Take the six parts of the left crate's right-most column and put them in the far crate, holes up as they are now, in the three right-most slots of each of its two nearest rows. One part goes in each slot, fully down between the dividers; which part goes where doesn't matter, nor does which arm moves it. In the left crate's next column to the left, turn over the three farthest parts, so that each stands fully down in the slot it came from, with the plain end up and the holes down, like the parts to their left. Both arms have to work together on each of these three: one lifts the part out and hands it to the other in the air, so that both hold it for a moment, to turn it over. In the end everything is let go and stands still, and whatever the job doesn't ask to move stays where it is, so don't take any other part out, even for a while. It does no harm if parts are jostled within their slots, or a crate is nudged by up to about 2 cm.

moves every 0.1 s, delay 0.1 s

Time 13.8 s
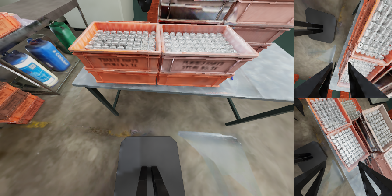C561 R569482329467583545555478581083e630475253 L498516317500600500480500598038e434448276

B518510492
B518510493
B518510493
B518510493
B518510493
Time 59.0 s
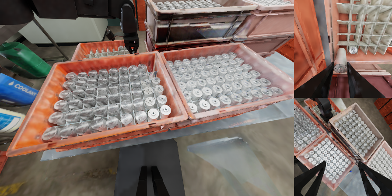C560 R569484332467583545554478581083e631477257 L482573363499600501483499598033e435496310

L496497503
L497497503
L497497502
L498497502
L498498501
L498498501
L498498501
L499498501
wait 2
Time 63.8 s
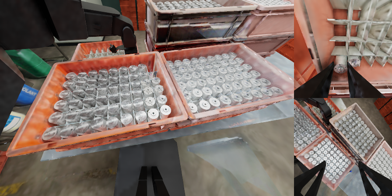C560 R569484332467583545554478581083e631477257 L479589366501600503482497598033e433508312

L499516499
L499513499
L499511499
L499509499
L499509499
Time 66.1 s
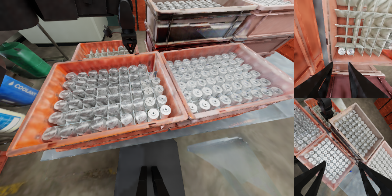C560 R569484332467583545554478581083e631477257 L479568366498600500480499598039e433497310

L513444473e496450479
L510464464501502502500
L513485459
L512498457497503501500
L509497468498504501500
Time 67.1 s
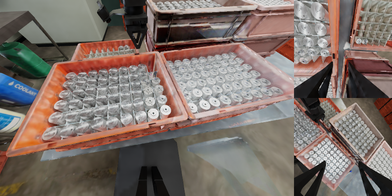C560 R569484332467583545554478581083e631477257 L491549340499600501479499598039e430474299

L511496466
L514495458500503499500
L510496468499503500500
L511496468499504500500
L514495465
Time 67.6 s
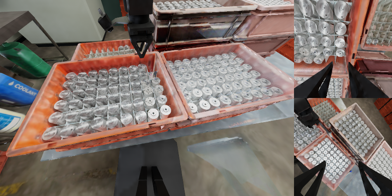C560 R569484332467583545554478581083e631477257 L495550327499600500477500597039e431470297

L518494457500504499500
L514495467500504500500
L512503469500504500500
L511508471
L511509468500504500500
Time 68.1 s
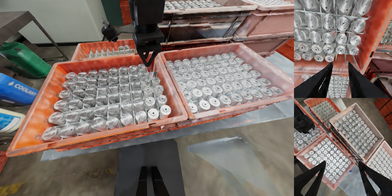C560 R569484332467583545554478581083e631477257 L501551315500600500476500597039e433467295

L510507472500504501500
L506502481499504500500e502504503
L504504488499504500500e498508505
L503508493
L500513492
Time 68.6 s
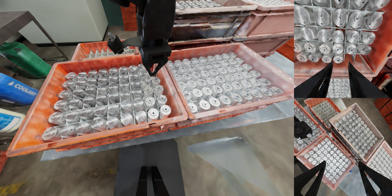C560 R569484332467583545554478581083e631477257 L505554308500600501478499598039e437468297

L499510493
L499510494
L499511494
L498512493e498513507
L499511492e497513507
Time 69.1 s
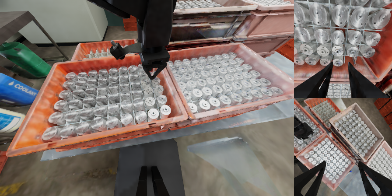C560 R569484332467583545554478581083e631477257 L505558309500600501478499598039e437471299

L500507491
L501500493
L502498495
L501499495
L501499495
L501499495
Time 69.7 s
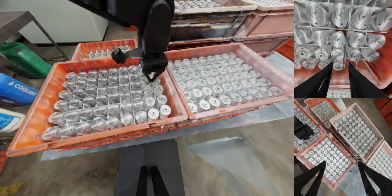C560 R569484332467583545554478581083e631477257 L504561308499600500478500598039e437473301

L501499495
L500500497
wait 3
L500505499
L499510499
L498513498
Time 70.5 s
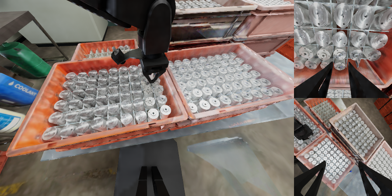C560 R569484332467583545554478581083e631477257 L505561307500600500480500598039e437474301

L498512498
L499511500
L500511502e501512507
L504509503e503512507
L508506502
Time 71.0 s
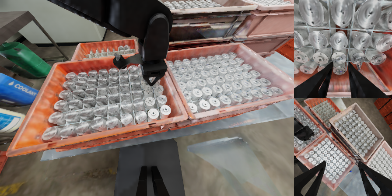C560 R569484332467583545554478581083e631477257 L504565306500600500480500598039e437477303

L510501504
L509500506
L509501506
L510500505
L508500504
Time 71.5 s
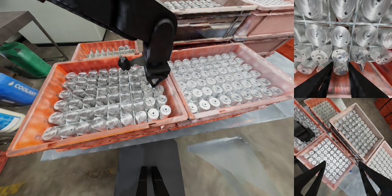C560 R569484332467583545554478581083e631477257 L507566307500600499481501598039e439479304

L506500504
L504501504
L503501503
L503501503
L502501503
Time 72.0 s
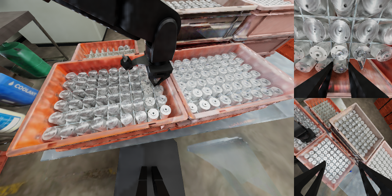C560 R569484332467583545554478581083e631477257 L509566307500600500481500598039e441479305

L502501502
hold
hold
hold
hold
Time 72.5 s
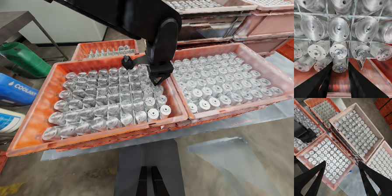C560 R569484332467583545554478581083e631477257 L509566308500600500480500598039e441479305

hold
L500500500500500500479
L501500500500500500479
L501500500501500500484
L500500500500500500484
L500493500500500500484
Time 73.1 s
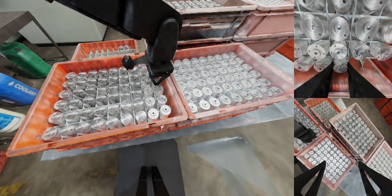C560 R569484332467583545554478581083e631477257 L509566308500600500480500598034e441479305

L500486500
L500467502
L500450502
L501437504504500498490
L501435505503500498490
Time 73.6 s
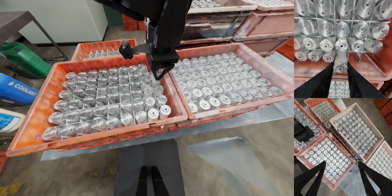C560 R569484332467583545554478581083e631477257 L510555307498600497480502598034e440473301

L495439513504500498490e489462467
L489443524506499498490e488463466
L479461538508496500490
L476481541505495499490
L474494538503496500490e491494491
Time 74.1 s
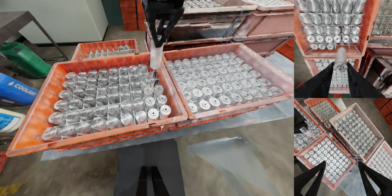C560 R569484332467583545554478581083e631477257 L506531313499600502483498599034e435460290

L483497525501496500490e499490490
L481495527504496502490
L481491530505499500490
L476493537505497499490
L480496527503496499490e494500497
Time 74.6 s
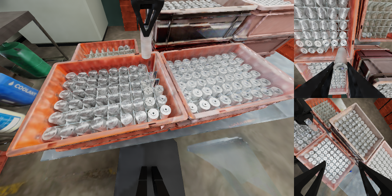C560 R569484332467583545554478581083e631477257 L499530326499600505484495599034e433460289

L480501526502496500490e497501499
L478500529503498502490
L476495537504497500490
L482498526502497500490
L478500526502496500490
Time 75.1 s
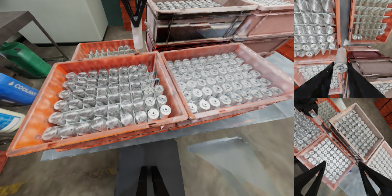C560 R569484332467583545554478581083e631477257 L491530338499600508483491598034e431462290

L477499530503498501490
L472499537503496500490
L478499527502496500490
L478499526502496500490
L477499529503498500490
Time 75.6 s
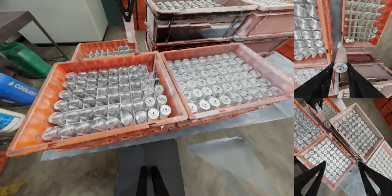C560 R569484332467583545554478581083e631477257 L483530350498599511483489598034e429467293

L473501536503497500490
L480501525502496500490
L481506524501496500490
L480513525499499500490
L476519531498497500490
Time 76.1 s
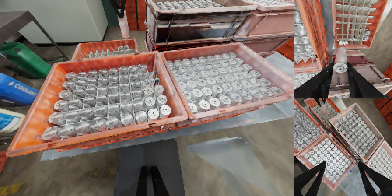C560 R569484332467583545554478581083e631477257 L475532361498599513483487598034e429472297

L481526526496497500490
L487530519495498499490
L489534514495498500490
L491522509497497500490
L494521505498498500490
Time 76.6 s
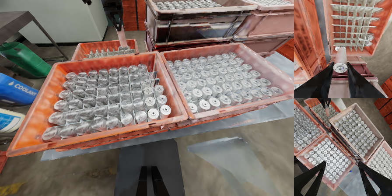C560 R569484332467583545554478581083e631477257 L468547370499600504481496598034e432484305

L497525503498500500490
L497534502497500501490
L498528500497499501490
L498520500
L498515503
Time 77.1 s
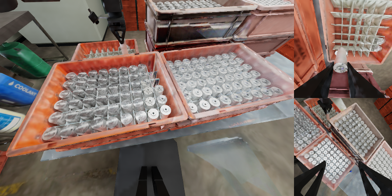C560 R569484332467583545554478581083e631477257 L468560370501600499481501598034e434492309

L498518501e495514503
L498520499e494515503
L502513498
L500506501
L500502504
